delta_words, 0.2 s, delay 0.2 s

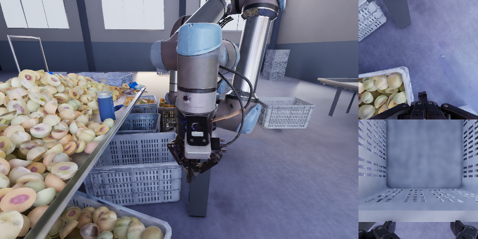R 22 555 888, 0 100 1, -11 -1 99, 88. L 32 284 333, -1 100 -1, 86 1 -52, 0. Camera 804, 0 38 93, 100 -1 0

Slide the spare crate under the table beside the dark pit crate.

R left 59 down 1 near 21 cw 3 L right 0
